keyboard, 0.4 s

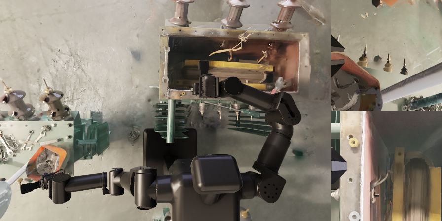R 247 934 118, -1 100 0, 100 1 0, 0. L -633 1094 -408, -65 70 -30, -25 17 95, 12. Camera 1209, 9 100 1, 100 -9 0

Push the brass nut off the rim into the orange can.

L> d9 r24 w1 x12
